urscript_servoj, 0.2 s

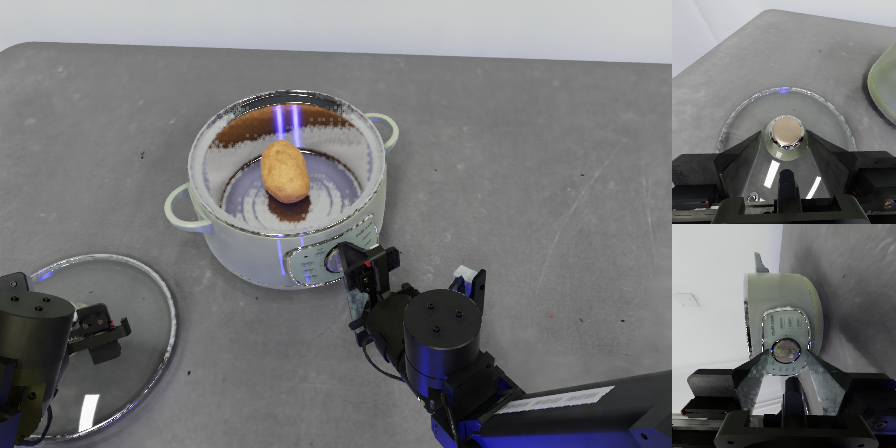R joints 37 108 36 58 5 90, 388 -31 90, 82 51 -27, -23 -14 -96, 51. L joints -17 75 25 0 -31 -30, 307 292 54, 67 31 -68, 40 -92 -2, 66. Camera 75 -35 606, 58 3 -81, 5 -100 0
servoj([0.6476, 1.8925, 0.6337, 1.0170, 0.0874, 1.5673]) # right
rq_move(107) # right
servoj([-0.2897, 1.3017, 0.4426, -0.0071, -0.5398, -0.5250]) # left
rq_move(63) # left

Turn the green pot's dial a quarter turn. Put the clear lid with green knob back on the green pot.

servoj([0.6408, 1.8987, 0.6417, 1.0161, 0.0727, 1.5582]) # right
rq_move(160) # right
servoj([-0.2763, 1.3274, 0.4383, 0.0511, -0.5175, -0.5104]) # left
rq_move(94) # left
